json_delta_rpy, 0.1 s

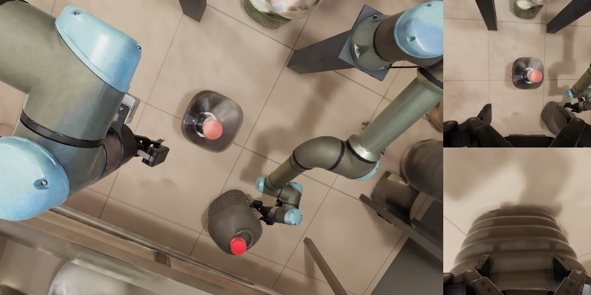R -821 -430 168, -48 23 -85, -50 -86 5, 88. L -461 170 988, 0 -12 -99, 0 -99 12, 87. Camera -314 85 1531, -18 -14 -97, 43 -90 5

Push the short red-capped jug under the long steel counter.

{"right": {"position": {"x": -1.6, "y": 0.8, "z": 0.8}}}
